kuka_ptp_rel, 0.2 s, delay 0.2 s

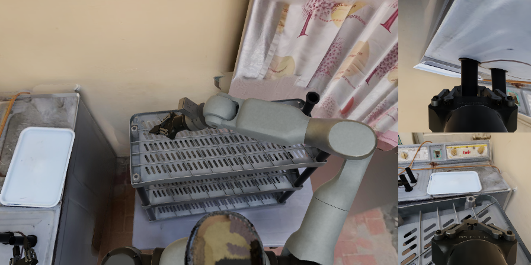R joints -126 -73 95 96 106 -23 -18, 441 210 545, 8 76 -64, 99 -11 0, 0. L joints 151 -75 -75 -102 105 22 -24, 106 668 317, 87 43 -26, -48 85 -20, 31. Camera -48 53 1510, 45 -1 -89, 2 -100 2

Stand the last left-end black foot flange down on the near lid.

L: PTP_REL {A1 -0.03, A2 0.02, A3 0.01, A4 0.06, A5 0.10, A6 0.09, A7 -0.05}
L: GRIP(59.4)
